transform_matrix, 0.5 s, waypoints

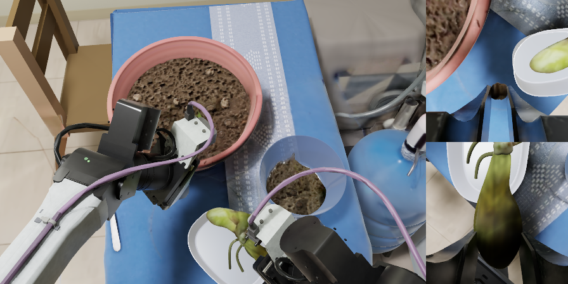R 142 -111 141, 40 39 -83, 70 -72 0, 41. L 300 51 145, 25 -54 -80, -81 -57 12, 17. Camera 53 -2 824, 44 -2 -90, -8 -100 -2
right matrix: 0.594 0.696 0.403 0.142 0.575 -0.718 0.394 -0.111 0.563 -0.002 -0.826 0.141; gripper: 0.041
left matrix: 0.523 -0.814 0.255 0.300 -0.621 -0.568 -0.540 0.051 0.584 0.124 -0.803 0.145; gripper: 0.017

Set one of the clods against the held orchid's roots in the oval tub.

right matrix: 0.588 0.684 0.431 0.145 0.545 -0.729 0.413 -0.107 0.597 -0.008 -0.802 0.147; gripper: 0.033
left matrix: 0.579 -0.814 0.052 0.185 -0.582 -0.457 -0.673 0.014 0.572 0.359 -0.738 0.128; gripper: 0.010
